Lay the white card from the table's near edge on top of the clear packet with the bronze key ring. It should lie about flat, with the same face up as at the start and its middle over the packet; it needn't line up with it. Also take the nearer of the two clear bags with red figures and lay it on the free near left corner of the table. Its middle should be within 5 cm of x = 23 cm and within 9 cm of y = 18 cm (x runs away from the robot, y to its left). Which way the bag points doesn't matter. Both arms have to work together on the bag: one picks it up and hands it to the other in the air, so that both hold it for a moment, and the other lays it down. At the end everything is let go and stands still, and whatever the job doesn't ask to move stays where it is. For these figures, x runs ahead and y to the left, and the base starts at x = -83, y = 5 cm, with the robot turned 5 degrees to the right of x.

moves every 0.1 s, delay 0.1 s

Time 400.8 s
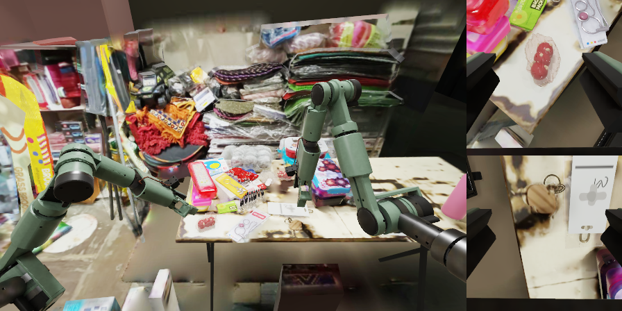C532 R553625384500600502510497600072e580595335 L467624375551577540562500421058e380618320 E500532

done
